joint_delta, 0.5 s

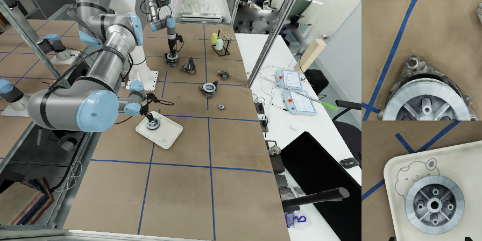R joints 2 -135 131 -43 90 39, 136 -507 105, 0 0 -100, 76 -66 0, 88. L joints -20 -91 -126 -97 -103 -99, 254 306 89, 0 0 -100, 38 -92 0, 63. Camera 406 -1131 1004, -2 57 -82, 100 5 1

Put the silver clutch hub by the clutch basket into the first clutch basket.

L502499509491501498460
